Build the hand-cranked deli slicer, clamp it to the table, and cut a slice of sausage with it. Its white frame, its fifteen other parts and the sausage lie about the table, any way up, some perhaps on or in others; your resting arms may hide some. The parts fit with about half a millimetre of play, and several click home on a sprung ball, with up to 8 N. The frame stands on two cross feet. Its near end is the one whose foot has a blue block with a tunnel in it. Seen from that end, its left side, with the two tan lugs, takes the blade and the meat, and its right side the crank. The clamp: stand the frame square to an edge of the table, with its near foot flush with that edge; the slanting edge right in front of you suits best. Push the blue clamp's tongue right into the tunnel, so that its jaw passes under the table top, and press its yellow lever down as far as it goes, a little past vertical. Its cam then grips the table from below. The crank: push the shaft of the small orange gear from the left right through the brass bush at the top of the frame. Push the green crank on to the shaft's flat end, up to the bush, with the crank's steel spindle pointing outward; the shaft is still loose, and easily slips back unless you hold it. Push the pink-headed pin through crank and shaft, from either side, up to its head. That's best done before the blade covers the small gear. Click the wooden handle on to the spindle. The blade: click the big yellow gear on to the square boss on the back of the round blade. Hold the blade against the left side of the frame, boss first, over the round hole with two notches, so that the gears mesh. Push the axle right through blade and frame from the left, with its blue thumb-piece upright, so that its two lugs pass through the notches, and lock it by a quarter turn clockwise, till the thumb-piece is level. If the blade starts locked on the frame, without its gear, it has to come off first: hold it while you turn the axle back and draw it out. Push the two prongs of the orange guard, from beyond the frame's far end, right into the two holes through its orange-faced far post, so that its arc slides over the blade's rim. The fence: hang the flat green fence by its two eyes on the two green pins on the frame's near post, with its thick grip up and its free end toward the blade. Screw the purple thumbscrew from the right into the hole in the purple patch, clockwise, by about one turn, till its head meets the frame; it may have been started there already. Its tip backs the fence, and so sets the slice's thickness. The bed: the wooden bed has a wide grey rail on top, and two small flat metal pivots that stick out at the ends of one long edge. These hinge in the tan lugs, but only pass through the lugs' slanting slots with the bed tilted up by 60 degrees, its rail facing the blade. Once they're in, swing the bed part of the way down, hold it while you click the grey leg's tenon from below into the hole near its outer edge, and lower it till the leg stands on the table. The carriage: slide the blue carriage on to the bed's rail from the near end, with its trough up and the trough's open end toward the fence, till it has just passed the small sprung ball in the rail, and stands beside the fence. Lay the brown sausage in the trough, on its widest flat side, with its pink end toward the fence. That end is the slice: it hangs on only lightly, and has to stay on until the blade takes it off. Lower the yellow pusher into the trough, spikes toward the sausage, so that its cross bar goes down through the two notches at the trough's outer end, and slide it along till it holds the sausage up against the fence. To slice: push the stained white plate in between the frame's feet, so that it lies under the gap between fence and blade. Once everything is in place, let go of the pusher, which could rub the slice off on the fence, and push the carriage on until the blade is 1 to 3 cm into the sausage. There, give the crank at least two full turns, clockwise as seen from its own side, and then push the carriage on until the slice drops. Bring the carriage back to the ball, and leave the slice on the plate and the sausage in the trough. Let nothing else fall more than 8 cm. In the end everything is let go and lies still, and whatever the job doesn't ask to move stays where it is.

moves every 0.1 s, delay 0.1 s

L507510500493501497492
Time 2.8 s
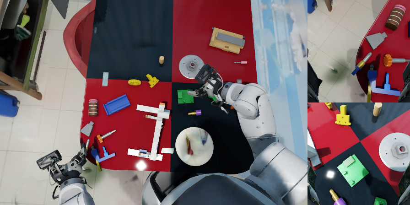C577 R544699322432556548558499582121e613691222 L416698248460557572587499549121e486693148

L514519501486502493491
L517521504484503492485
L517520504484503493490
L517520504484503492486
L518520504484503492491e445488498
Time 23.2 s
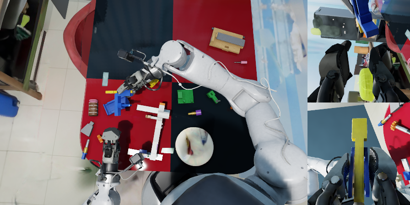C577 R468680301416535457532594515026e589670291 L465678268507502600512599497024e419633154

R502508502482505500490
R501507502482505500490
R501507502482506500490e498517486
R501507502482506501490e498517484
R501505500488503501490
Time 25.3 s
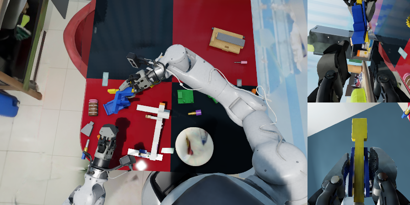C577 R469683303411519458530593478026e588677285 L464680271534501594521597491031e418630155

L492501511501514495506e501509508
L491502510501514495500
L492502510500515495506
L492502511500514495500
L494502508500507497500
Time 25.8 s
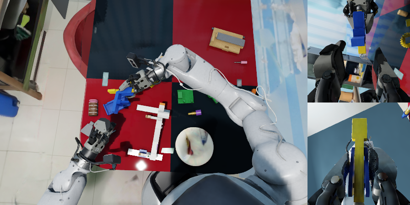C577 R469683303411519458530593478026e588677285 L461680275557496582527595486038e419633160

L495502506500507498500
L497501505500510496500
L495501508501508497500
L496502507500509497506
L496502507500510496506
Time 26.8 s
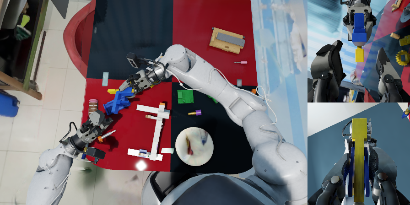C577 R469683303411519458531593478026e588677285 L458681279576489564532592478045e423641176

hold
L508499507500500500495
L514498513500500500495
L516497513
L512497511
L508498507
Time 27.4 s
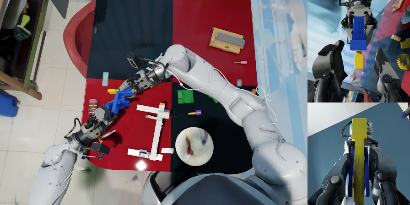C577 R469683303411519458531593478026e588677285 L463681284576489564532592478041e424641179

L506498506
L506498506
L507498506
L506498505
L506498505
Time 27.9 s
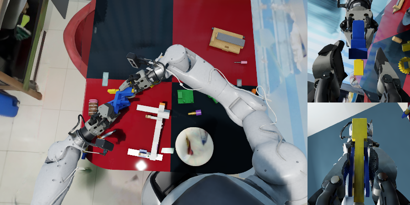C577 R469683303411519458531593478026e588677285 L466680286576489564532592477041e425642181

L506497505
L504498504
L502498502
hold
hold
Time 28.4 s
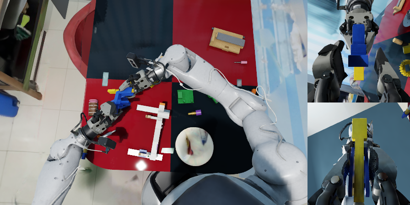C577 R469683303411519458531593478026e588677285 L468680288576489564532592478041e425642182

hold
L500499500501500501460
L500500500501500500460
L500500500500500500474
L500501500500500500475
L500501500500500500475
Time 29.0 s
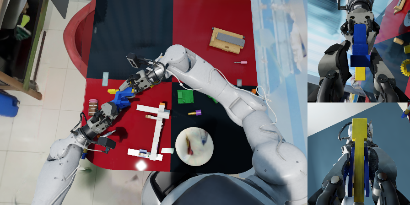C577 R469684303411519458531593478026e588677285 L468679288576489564531592478026e425642182

L500500500500500500475
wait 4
R500499500500500500514
R500499500500500500514
R500500500500500500512
hold
hold
hold
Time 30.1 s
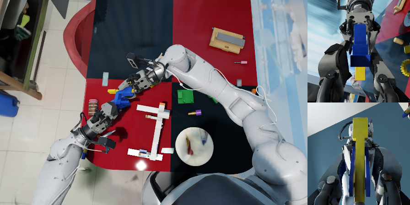C577 R469683303411519458531593478039e589677285 L468679288576489564531592478026e425642182

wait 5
R511497506
R519496510
R521496512
R512499506
R510499504
R511498504
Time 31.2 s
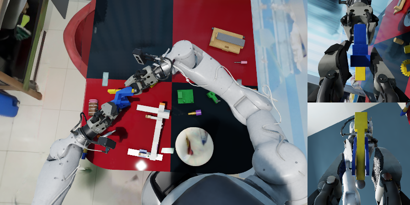C577 R476682306412519457530593478039e593676286 L468679288576489564531592478026e425642182

R512498506
R509499504
R507499503
R506499502
R506499503
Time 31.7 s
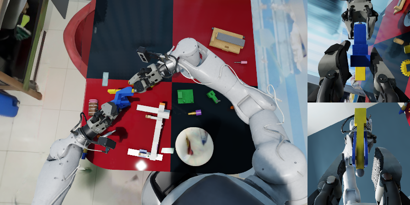C577 R480681308411519458531593478039e596675286 L468679288576489564531592478026e425642182

R507499502
R507499503
R504499502
hold
hold
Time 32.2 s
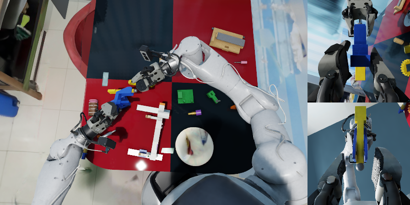C577 R482680309411519458531593478039e597674286 L468679288576489564531592478026e424641180

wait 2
R502502497503495500500 L500507486496497498490
R504503493507491501500 L500513473492494495490
R503503494508491501500 L500516466491493494490
R503503494507490501500 L501515467491493494490
R503504494508490500500 L501516466490493494490
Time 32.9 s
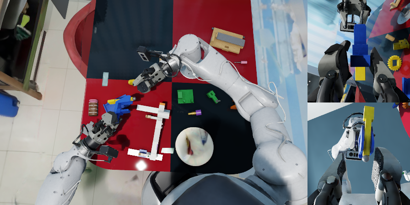C577 R484682306418522448531595492039e595671289 L468685277569492572540587471026e421640169

R501503494508490500500 L500515467491493494490
R501502492508490501500 L500515467491492493490
R502503492508490501500e494487511 L500515466491492493490
R502503492507490501500e495485511 L501514467491493494490
R504504494508489500500 L501514468491492494490e502500465
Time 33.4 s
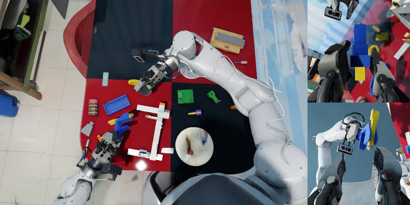C577 R485683302428529437529595511039e591667293 L467693260558498582554577464026e420638153

R504504494509489501500 L502513467490492493490e504500464
R501503494507491501500 L502511471491493494490
R501503492507490501505e493486509 L502510471491493494490
R502503491509488501505e493483510 L503512467490491493490
R504504495508490500500 L502510472492493494490
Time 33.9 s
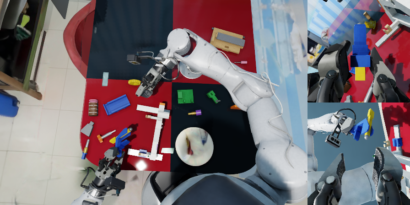C577 R487685298441537429523593530043e588661297 L468699245545507589567564462026e422636138

R503503495508490501500 L503509472492493494490
R503504491509488501500 L503511469490491493490
R502503493507491500500 L504509474491493494490
R504503495507491500500 L503509475491493494490
R505504493509488501500 L503512470490491493490
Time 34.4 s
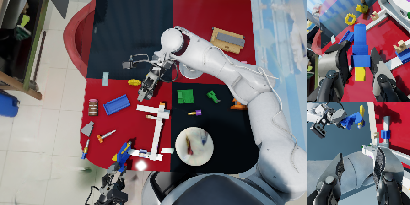C577 R489687295453545424513589544043e585653301 L469704232534516593578550463026e425633127

R504503496508491500500 L503511474492493494490
R503503496508491500500 L503512474491493495490
R504504492509489501500 L502515471489492494490
R503503493508490501500 L503514474491493494490
R503502492507490501505e493482504 L503515475491493494490
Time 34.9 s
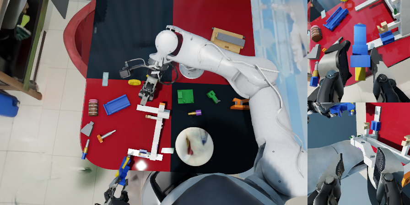C577 R491688292465556424503581558043e582644304 L470711218523529593587536467026e429629119

R504503491508488501505 L502518471490493494490
R503503493508490500500 L502517474491494495490
R502503493508490500500 L502518475491493494490
R503503491509488501500 L503520472489492493490
R503503492508489501500 L503518474490494495490
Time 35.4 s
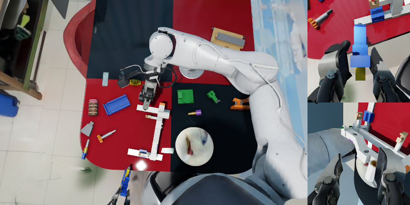C577 R493690288479566428490572569048e578638305 L470720205515543589594521474026e432627115

R504503491508488501500 L503516480489493494490
R505505490510486501500e492481502 L503516483487491493490
R504504488512484502500e491479501 L505513490486490493490
R505504489512484501500 L504510498486489494490
R505504489512484501500 L504506504486489494490
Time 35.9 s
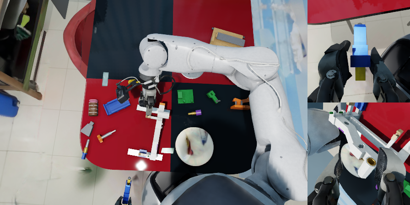C577 R495692284493577437470559575048e575630305 L471729197506563578599506488026e432626114

R505505488512484502500 L504505508487490494490
R505504488511484502505e492479499 L503500507494495496490
R505504488511484501505e490475498 L503497505
R506504491513484501500
R505504489512484502500
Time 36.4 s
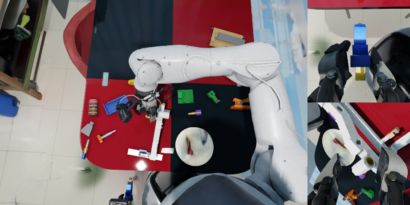C577 R497695279505588452450543575052e571623305 L472730198503571570600499496026e431628115

R506504488511484501500
R506504488511483501500e488477495
R505504488511483501500e487473494
R506504491512484501500
R505504489512484501500
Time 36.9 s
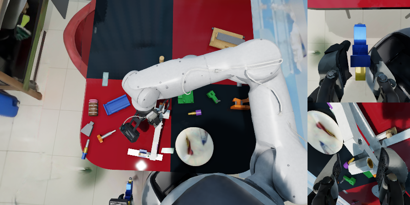C577 R500697274513596476427525564052e566614303 L472730199503571571600499496026e431628115

R506504488511484501500e488480493
R506504488511483501505e486477491
R507504491513484501505
R506504489512484502500
R506505488511483501500
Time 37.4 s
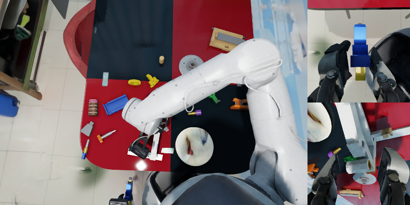C577 R502699270513599498413512547057e561608300 L472730199503571571600499496026e431628115

R504503492506490500500e488483490
R503503493506492500500e488480489
R503502497509491501500
R505503493507490500500
R504502496504494500500
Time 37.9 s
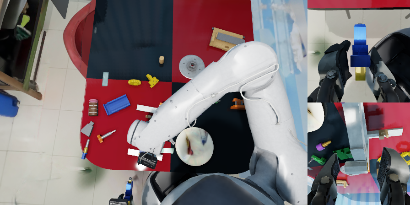C577 R504701266510598515405505529057e555602296 L472730199503571571600499496026e431628115

R502501497504495500500e493488491
R502502496505493500500e490486489
R503502496506492501500
R504502495506492501500
R503502497504494500500
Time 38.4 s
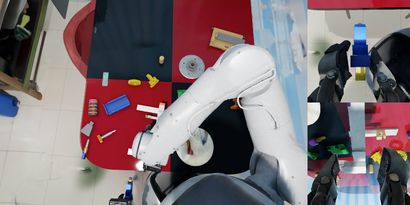C577 R505701264506597524402501519057e552598292 L472730199503571571600499496026e431628115

R502501498501497499500
Re498494496
Re498494496
R500500502
hold
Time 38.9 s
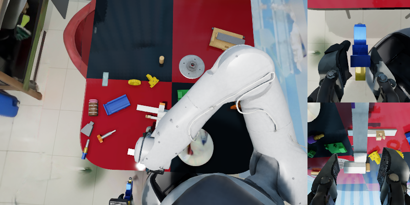C577 R505702263506597525401502517057e550597291 L472730199503571571600499496026e431628115

hold
R501509503501500501489
R501518506501500501489
R504515502499500499493
R503514502
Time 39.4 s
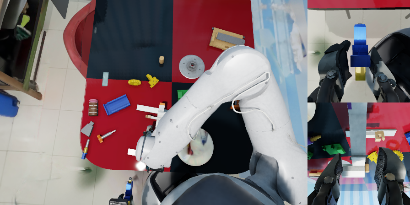C577 R505706264505597526401501517047e550599292 L472730199503571571600499496026e431628115

R501514504
R502515504
R502511502
R502509501
R501508501
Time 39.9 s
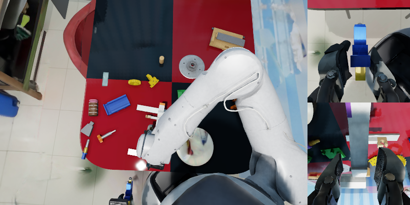C577 R505711266505597525401501517047e549603293 L472730199503571571600499496026e431628115

R501508501
R501508501
R501507501
R501507501
R501505501
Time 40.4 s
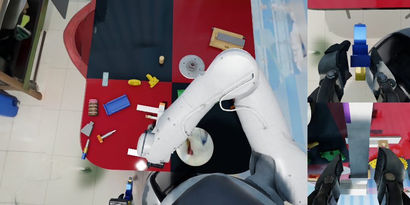C577 R505714267505597525401501517047e548605293 L472730199503571571600499496026e431628115

R501503500
hold
hold
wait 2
R501501500500500500460
R500501500500500500460
